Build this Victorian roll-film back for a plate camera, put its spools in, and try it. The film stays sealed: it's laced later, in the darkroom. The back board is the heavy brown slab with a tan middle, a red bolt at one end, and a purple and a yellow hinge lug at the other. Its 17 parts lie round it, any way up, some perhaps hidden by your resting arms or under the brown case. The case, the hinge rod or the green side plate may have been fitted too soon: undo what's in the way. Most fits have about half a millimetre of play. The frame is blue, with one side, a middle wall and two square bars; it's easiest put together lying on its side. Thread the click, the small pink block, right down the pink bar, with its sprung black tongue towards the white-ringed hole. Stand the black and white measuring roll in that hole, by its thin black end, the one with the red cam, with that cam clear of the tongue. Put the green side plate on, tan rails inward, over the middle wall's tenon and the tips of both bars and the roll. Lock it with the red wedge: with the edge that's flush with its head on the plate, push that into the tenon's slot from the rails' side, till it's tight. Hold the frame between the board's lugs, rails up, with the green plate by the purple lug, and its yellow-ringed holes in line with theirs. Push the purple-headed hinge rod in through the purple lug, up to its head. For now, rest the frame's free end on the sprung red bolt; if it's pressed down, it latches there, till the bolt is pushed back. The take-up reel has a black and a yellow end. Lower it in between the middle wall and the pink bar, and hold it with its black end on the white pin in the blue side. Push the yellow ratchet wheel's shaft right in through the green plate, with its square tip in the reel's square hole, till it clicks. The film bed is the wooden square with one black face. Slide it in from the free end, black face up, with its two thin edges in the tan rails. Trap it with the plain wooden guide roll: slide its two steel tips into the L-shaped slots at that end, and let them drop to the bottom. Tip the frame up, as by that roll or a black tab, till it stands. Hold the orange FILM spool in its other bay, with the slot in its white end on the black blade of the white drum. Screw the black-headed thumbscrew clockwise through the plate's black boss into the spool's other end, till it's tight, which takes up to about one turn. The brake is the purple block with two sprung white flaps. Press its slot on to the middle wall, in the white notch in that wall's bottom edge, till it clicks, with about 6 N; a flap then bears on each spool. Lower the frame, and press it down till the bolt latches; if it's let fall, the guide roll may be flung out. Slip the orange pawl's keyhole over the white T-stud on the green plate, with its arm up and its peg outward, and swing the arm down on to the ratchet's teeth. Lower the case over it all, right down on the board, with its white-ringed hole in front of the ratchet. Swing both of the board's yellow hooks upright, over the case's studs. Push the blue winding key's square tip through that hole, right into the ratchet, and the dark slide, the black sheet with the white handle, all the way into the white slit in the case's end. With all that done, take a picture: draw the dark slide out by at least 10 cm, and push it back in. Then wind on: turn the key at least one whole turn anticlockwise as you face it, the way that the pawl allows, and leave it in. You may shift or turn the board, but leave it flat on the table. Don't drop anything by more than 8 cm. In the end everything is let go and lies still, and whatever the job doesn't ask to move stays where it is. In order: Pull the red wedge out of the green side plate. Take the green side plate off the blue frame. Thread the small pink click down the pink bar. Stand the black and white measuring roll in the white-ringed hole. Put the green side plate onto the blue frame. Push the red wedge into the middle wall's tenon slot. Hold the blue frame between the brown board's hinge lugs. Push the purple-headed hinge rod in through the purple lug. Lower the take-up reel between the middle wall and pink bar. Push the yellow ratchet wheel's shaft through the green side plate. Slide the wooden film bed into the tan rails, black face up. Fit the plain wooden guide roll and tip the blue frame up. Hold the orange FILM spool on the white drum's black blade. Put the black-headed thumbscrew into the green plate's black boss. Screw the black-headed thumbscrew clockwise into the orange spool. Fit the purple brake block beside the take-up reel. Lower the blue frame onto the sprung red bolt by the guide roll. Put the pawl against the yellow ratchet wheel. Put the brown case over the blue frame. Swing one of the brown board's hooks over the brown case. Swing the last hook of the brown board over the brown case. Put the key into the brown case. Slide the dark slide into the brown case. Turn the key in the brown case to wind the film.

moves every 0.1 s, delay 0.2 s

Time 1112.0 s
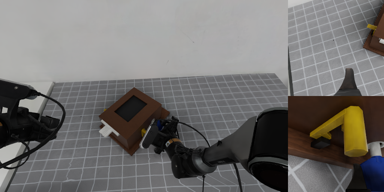C549 R510635335478547585547429552039 L434582307503574567596516478045

R498498502507500494490
R498499502503500498490
R498499501
R498499502
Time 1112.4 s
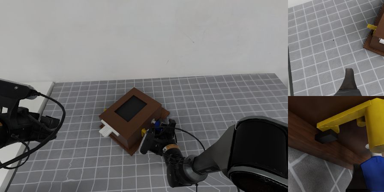C549 R510634335483538591538417541039 L434582307503574567596516478045

R498499502
R498499501
R498499501
R498499501
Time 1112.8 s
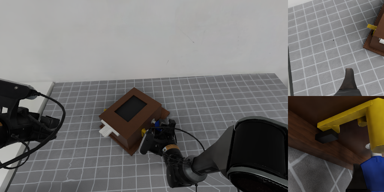C549 R510634335483537591538417541039 L434582307503574567596516478045

R499499501
R500500500500500501490
R500500500500500500520
R500499501500500500520
R500500500500500500516
R501500500
hold
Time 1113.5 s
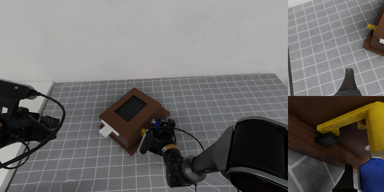C549 R510634336483537591538417541057 L434582307503574567596516478045

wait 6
R502498492
R503496484
R504491481495500504500
R502486481492500507500
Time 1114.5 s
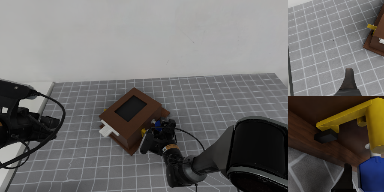C549 R510634336483537591537417541058 L434582307503574567596516478045

R500484487486499511500
R498485491483497513500
R498485492480496514500
R499483491480494514500
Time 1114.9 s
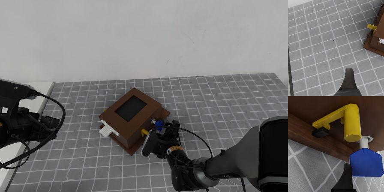C549 R512629330480544587543424549058 L434582307503574567596516478045

R499480486481492513500
R500477482481491513500
R503472478481490513500
R506468476482490513500
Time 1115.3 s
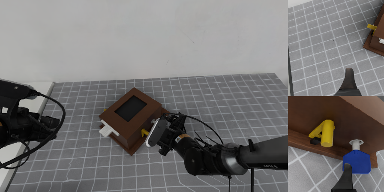C549 R513623328468558575551443565058 L434582307503574567596516478045

R515459484486493513500
R522453493490496513500
R529450503495500511500
R533449508499503509500
